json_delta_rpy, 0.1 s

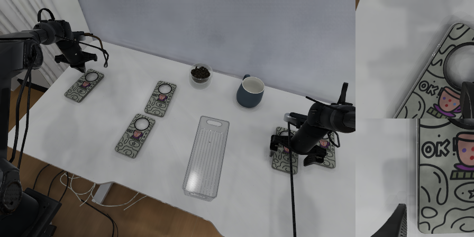R 416 -273 37, -6 0 -100, 3 -100 -1, 98. L 506 531 66, 20 10 -98, 41 -91 -1, 0. Camera 19 -41 713, 51 19 -84, 34 -94 0

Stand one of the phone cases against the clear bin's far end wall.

{"right": {"position": {"x": -0.1, "y": 0.0, "z": -3.5}}, "left": {"position": {"x": 1.2, "y": -2.0, "z": 1.6}, "rotation": {"roll": -0.1, "pitch": -0.1, "yaw": 0.0}}}
